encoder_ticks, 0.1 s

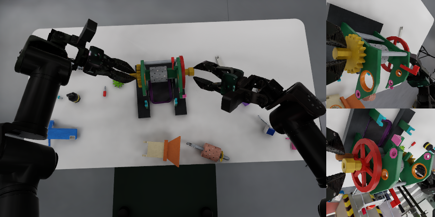R joints -31 -47 43 -84 8 -20 33, 538 -125 119, 45 74 -51, 72 4 69, 36. L joints -63 21 -52 -32 21 16 -90, 532 102 124, -21 -83 -52, -89 -6 44, 22. Camera 284 -8 867, 17 1 -99, -3 -100 -1
1697,1511,2539,1094,2140,1824,2429,36,1328,2284,1452,1681,2284,2234,1026,22

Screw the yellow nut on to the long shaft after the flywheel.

1693,1517,2542,1087,2143,1838,2431,37,1328,2284,1452,1681,2284,2234,1026,8
